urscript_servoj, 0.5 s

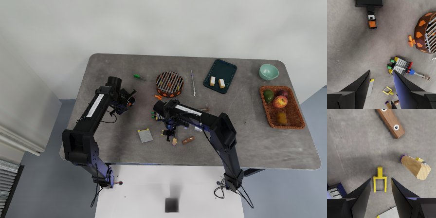R joints 49 120 96 -65 -1 150, 259 -3 46, -2 -5 -100, -99 17 1, 34. L joints -7 92 75 -51 17 -48, 356 210 144, 30 -30 -91, 54 -73 42, 37. Camera -126 47 979, 49 -1 -87, 1 -100 2
servoj([0.8484, 2.0962, 1.6680, -1.1382, -0.0114, 2.6144]) # right
rq_move(157) # right
servoj([-0.1268, 1.5996, 1.3129, -0.8976, 0.2891, -0.8324]) # left
rq_move(147) # left

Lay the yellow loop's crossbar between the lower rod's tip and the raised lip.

servoj([0.8456, 2.0962, 1.6673, -1.1382, -0.0082, 2.6227]) # right
rq_move(155) # right
servoj([-0.0359, 1.4532, 1.2040, -0.9180, 0.2570, -0.4972]) # left
rq_move(143) # left
